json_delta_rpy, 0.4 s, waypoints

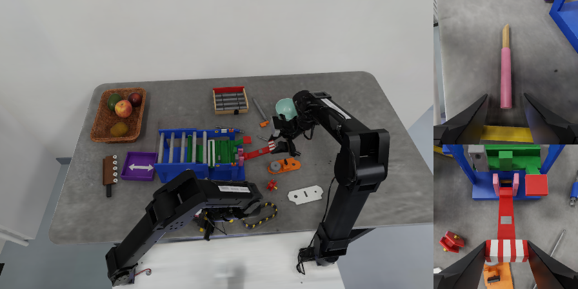R 356 -209 114, 1 49 -87, 100 -5 -2, 48. L 164 76 14, 23 68 -70, 94 -33 -1, 40. Camera -134 23 865, 57 -4 -82, -8 -100 -1

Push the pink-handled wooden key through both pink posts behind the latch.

{"right": {"position": {"x": 0.2, "y": -0.1, "z": 0.1}, "rotation": {"roll": 0.1, "pitch": 0.0, "yaw": 0.0}, "grip": 0.03}, "left": {"position": {"x": 0.1, "y": -0.9, "z": -0.5}, "rotation": {"roll": -0.3, "pitch": 0.5, "yaw": -0.6}, "grip": 0.00}}
